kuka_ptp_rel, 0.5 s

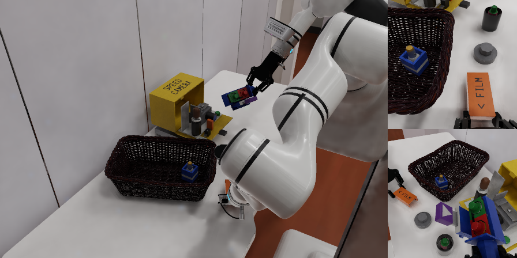R joints 74 45 -28 121 -78 -24 -27, 291 -153 186, 34 55 -77, 90 -44 9, 28. L joints -10 -63 -13 -107 12 7 131, 186 176 27, 29 -51 -81, -88 -48 -1, 39. Camera -50 783 731, 42 -70 -58, -86 -51 0

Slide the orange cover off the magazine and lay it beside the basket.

R: GRIP(0.0)
L: PTP_REL {A1 -0.11, A2 -1.12, A3 0.11, A4 1.88, A5 0.01, A6 -0.87, A7 -0.05}
L: GRIP(55.6)
